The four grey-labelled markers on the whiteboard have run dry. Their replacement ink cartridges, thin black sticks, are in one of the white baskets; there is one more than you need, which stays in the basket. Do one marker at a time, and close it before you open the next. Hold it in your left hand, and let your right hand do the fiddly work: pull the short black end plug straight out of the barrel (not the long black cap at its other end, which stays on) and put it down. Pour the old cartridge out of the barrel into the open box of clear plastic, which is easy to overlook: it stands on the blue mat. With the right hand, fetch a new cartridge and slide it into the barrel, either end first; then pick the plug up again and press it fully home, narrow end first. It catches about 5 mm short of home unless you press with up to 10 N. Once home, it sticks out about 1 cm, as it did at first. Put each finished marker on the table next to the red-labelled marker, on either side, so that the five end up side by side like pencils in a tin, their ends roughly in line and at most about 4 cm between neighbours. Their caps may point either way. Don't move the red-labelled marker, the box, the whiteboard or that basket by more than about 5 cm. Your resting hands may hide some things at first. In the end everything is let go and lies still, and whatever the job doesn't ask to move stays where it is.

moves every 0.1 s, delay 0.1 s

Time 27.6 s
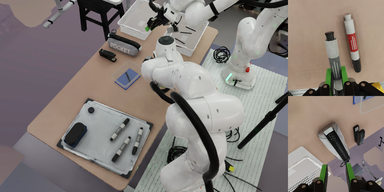C558 R504742510441581505435457438037e649654491 L526775439501600502536498593018e540656329

L498500500
L497497499
hold
hold
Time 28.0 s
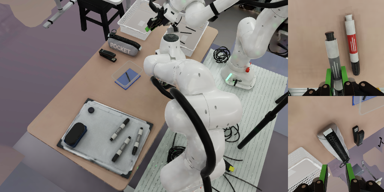C558 R504742510441581505435456438037e649654491 L525774439500600501536499593018e540657332

hold
hold
L495511505500498500490
L489522510500495500490
L489530510500496500490
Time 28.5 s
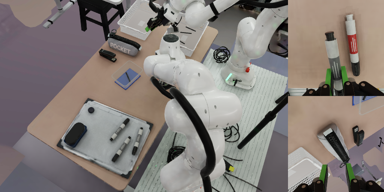C558 R504742510441581505435456438037e649654491 L523778440500600502532498595018e539658334

L493528507
L499519502
L499515501
L499508501500500500514
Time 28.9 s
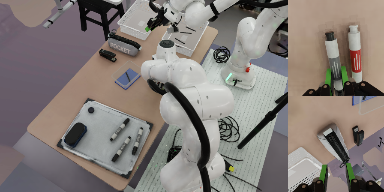C558 R504742510441581505435456438037e649654491 L522788441500600501531499595018e536660340

L498503502500500500508
L498500501500500500508
hold
hold
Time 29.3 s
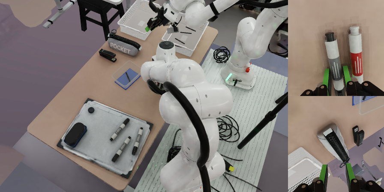C558 R504742510441581505435456438037e649654491 L522788441500600502531498595026e537660339

hold
L498486498
L497471497
L489451486499496500500
L483445477499492500500
L468463460500482500512
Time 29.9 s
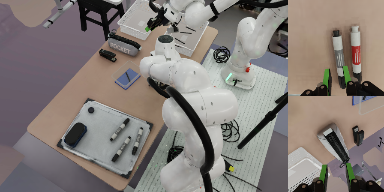C558 R504742510441581505435456438037e649654491 L517771437500600501526499597026e539657330

L460485449500473500512
L454500442500470500510
L455497446501471501500
L456497445500471501500
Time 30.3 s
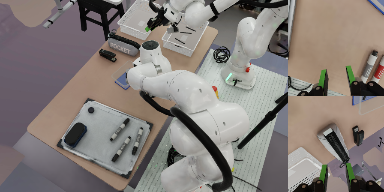C558 R504742510441581505435456438037e649654491 L499766415500600501483499599038e543654315

L456501443500470501500
L455506445500470501500
L455507446500471501500
L458510449500473501500
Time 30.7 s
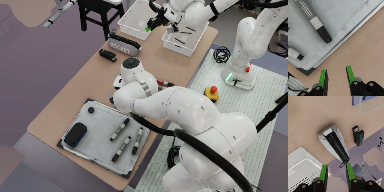C558 R504742510441581505435456438037e649654491 L477769388500600501437499578038e546654305

L460511453500475501500
L472510466500482501500
L480507476500487501500
L492503491500494501500
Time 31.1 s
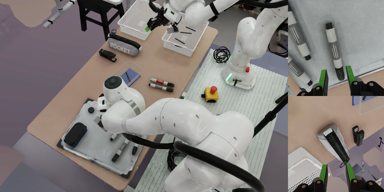C558 R504742510441581505435456438037e649654491 L467772375499600501420499560038e547654304

L497501497
hold
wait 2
L500511501
L500522501
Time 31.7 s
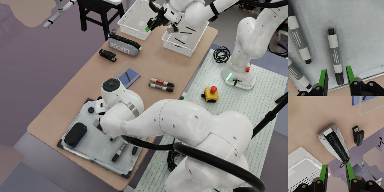C558 R504742510441581505435456438037e649654491 L466774375499600501420498559038e545654305

L500528502
L499524502
L500517502
L501516501
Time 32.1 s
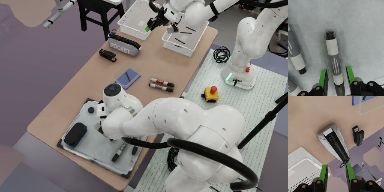C558 R504742510441581505435456438037e649654491 L466784375498600500420498559038e541654309

L500510501500499500462
L500503501500500499462
L500499501500500500465
L501499501500500500475
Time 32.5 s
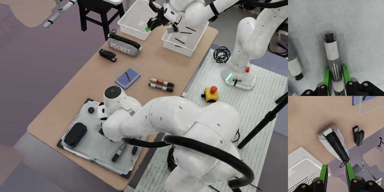C558 R504742510441581505435456438037e649654491 L466785375499600500419499559018e540654311

L501500500500500500482
L501500500500500500482
L501488501500500500482
L502476502
L507460512501502499490
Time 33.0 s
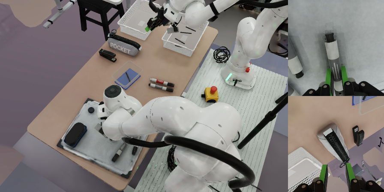C558 R504742510441581505435456438037e649654491 L466781376498600501419498559018e542654309

L511456521501504498490
L517465533507519494490
L518476538513533491490
L517489536518537491490
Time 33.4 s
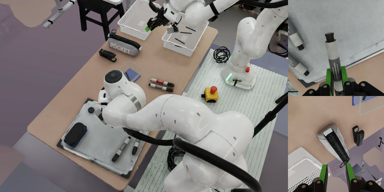C558 R504742510441581505435456438037e649654491 L473766390509599513444494583018e544654304

L514493532518536493490
L515495533520536495490
L514495533521536496490
R495499490 L514495533523534498490
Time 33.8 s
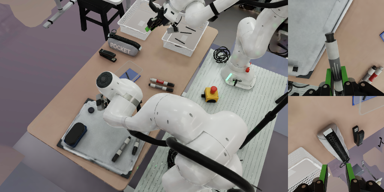C558 R504742510441581505435456438037e648654491 L479763402524593529488473596018e540654305

R490499480501500501500 L514495533525533500490
R482499464 L514495533527532502490
R477499458501502501500 L514495532528531503490
R472497448501502501500 L514494533529530505490
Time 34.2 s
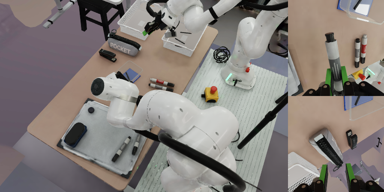C558 R496741494440580506435456438037e642654487 L486761416542577548537437568018e535654311

R470497445502502502500 L514494533531529506490
R470498444502502501500 L513495533531526508490
R469498445502502501500 L512495532532523508490
R475500451 L510496526526517507490
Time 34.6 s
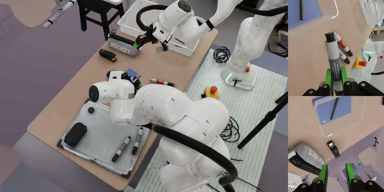C558 R484741470439579508435456438037e631655484 L493759429555558560562424517018e531655319

R481503456502501501500 L507497520521513506490
R495510466 L504497513514508505490
R503514471 L503497509509505502490
R510516479 L500499504504502501490
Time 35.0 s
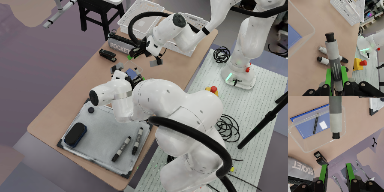C558 R481745456439579509435457438037e624656483 L495758434558551563567426497018e529656323

R511514482 L499499502
R506507491
R502502498
R499499503
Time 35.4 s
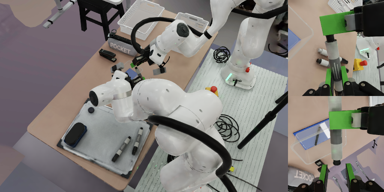C558 R484748452439578510435457438037e624657483 L495757434559550564567426496018e529656324

R500500501
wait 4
R503503494
R507506488
R505505490500500499464
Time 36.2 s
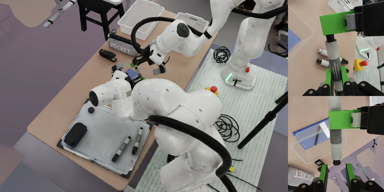C558 R486750449439578509435457438035e624657483 L495758434559550564567426496018e529656324

R501502498500500499464
R498499502500500500467
R500500500500500500476
R498498504500500500485
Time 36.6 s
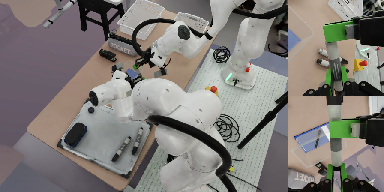C558 R485750449439579509435457438013e623657482 L495758434559550564567426496018e529656324

R495495508500500500487
R493493513500500500487
R492492515500500500487
R495495524498501497490
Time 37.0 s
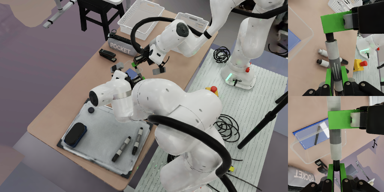C558 R483748454439579509434457438013e624657483 L495758434559550564567426496018e529656324

R497497532497502494490
R513515541495505486490
R529532540493508479490
R538541540492508475490
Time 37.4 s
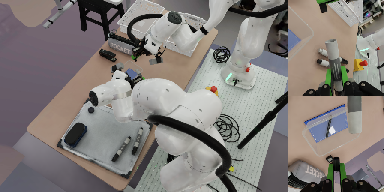C558 R490757471460591507420469449013e623657485 L495758434559550564567426496018e529656324

R535536543492509477490
R533538543493509477490
R531539540494509477490
R523535530496507483490
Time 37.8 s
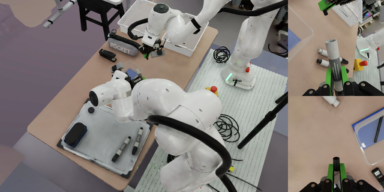C558 R504772487490599503408492462013e619658488 L495758434559550564567426496018e529656324

R515531520497504488490
R507529506499502495490
R502527501
R498521500
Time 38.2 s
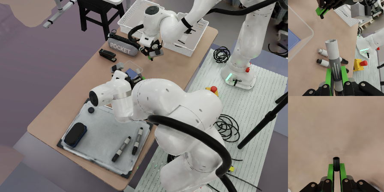C558 R507785492500600500406500466013e611661491 L495757434559550564567426496018e529656324

R501518500
R499508500500500500515
R500502500500500500515
R499498500500500500515
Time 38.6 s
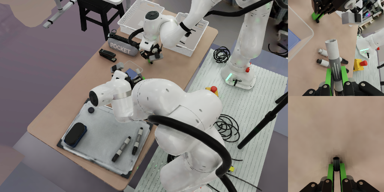C558 R507789492500600500406500466025e609662492 L495757434559550564567426496018e529656324

R500498500500500500507
hold
hold
R501485500 L495502501492501504490
R501471500 L490504502484501507490
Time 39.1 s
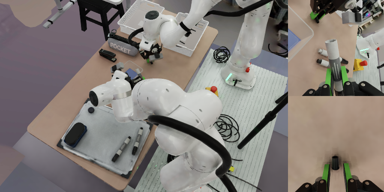C558 R507787493500600501406500466028e611661491 L494759433558553562568427498018e529656325

R506451504 L482505507472502512490
R510442507 L478509507465503515490
R524449520500515500500 L475510508461504514490
R536461530499530499500 L478508508461503509490
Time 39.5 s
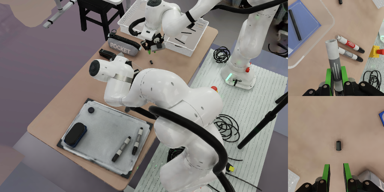C558 R512765496500600501403500475028e623657489 L486761436546585527581448525018e528660334

R544485538500538500494 L483507505464503502490
R544496536500541500494 L489504507468502497490
R543503535500542500500 L494503507471501492490
R542501536500543501500 L494502506471501490490
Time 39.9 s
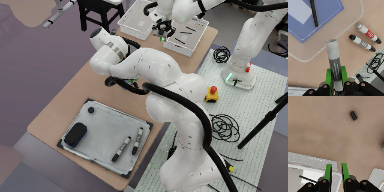C558 R530761512501600500407501536022e639654486 L482764437547586483582464545018e521675357

R543500538501542501500 L496500507476501491490
R544501536501542500500 L497499507480501493490
R542501536500543500500 L499497506490500496490
R542500537500543500500 L499498503
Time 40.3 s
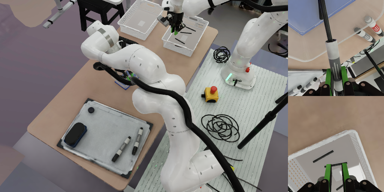C558 R548761529501600500448501586022e650655481 L481765439555573460579470554018e511694372

R544501537500542500500 L501497500
R545502537501542500500 L503499500
R543511537501532500500 L502504501
R540520535501521500500 L501503501
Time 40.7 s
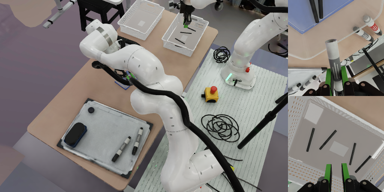C558 R567762544501600499505501600022e655656477 L481764439555573461579470554018e509697373

R528524525500510501500
R519520519
R506510508
R501503503
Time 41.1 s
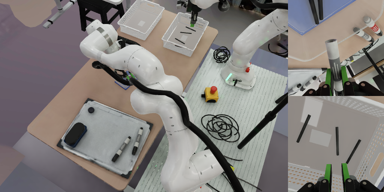C558 R576770552500600499514501599022e655656477 L481764439555574461579470554018e509697373

R499500500
hold
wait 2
R500511501
R500523501
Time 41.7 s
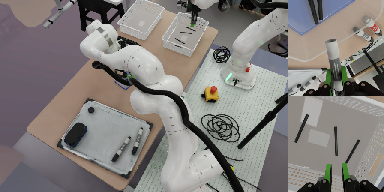C558 R576772552500600499513501599022e653655479 L481764439555573461579469554018e509697373

R499533501
R499534501
R499526501
R499520501
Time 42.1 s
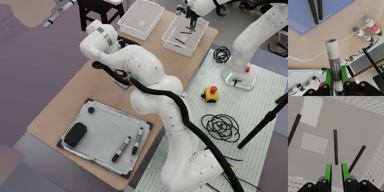C558 R576785552500600499514501599022e648654484 L481764439555573461579469554018e509697373

R498512501
R499510500
R499506500500500500478
R499503500500500500478
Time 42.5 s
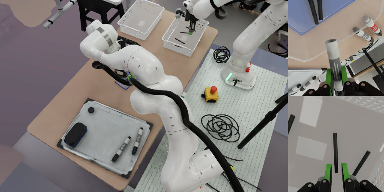C558 R576788552500600499514501599014e645654486 L481764439555573461579469554018e509697373

R499500500500500500482
R499500500500500500491
R501503499
R500502500500500500495
